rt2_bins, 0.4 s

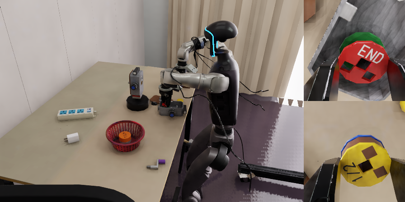R 243 -177 98, 0 0 -100, 22 98 0, 39. L 266 22 52, 0 -1 -100, -73 68 0, 38. Camera -97 1120 756, 32 -80 -51, -93 -37 0

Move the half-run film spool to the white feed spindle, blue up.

0 128 128 128 128 128 128 255 128 128 127 128 128 128 255
